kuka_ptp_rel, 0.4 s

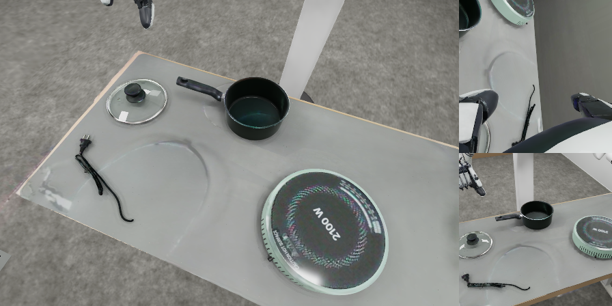R joints -36 -62 -42 105 -3 31 60, 349 -218 301, 81 29 -51, 58 -29 76, 87, tips 3 12 158, 1 125 166, -13 67 90, -30 69 81, -48 69 74. Camera 802 -5 559, -46 1 -89, -2 100 2

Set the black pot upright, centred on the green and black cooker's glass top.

PTP_REL {A1 -5.18, A2 2.78, A3 -1.03, A4 0.99, A5 -2.78, A6 4.65, A7 -0.16}
GRIP(77.8)
SET_thumb({thumb_x -0.6, thumb_y 2.6, thumb_z 0.5})
SET_index({index_x -0.5, index_y -2.7, index_z 0.2})
